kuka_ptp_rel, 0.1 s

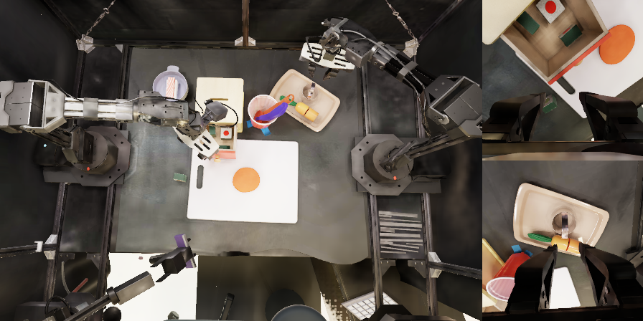R joints -49 -1 18 1 73 56, 248 -237 146, -1 1 -100, -24 -97 0, 29. L joints 5 0 18 -8 69 -42, -1 117 141, -15 -7 -99, -63 -76 15, 44. Camera -201 -18 1019, 20 1 -98, 3 -100 -1

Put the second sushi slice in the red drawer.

R: GRIP(29.2)
L: PTP_REL {A1 -1.14, A2 -0.69, A3 0.33, A4 0.54, A5 0.82, A6 2.41}
L: GRIP(42.4)
